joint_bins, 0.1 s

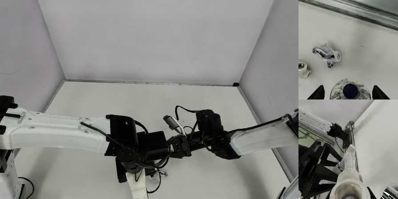R joints 44 96 36 37 -58 31, 170 -38 154, -23 95 -21, 65 -1 -76, 38. L joints -78 107 88 -63 -10 89, 109 33 124, 20 -8 -98, -24 96 -13, 62. Camera -165 -2 682, 75 1 -66, 3 -100 2

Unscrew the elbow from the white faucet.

128 128 128 128 128 128 0 129 125 134 121 130 121 171
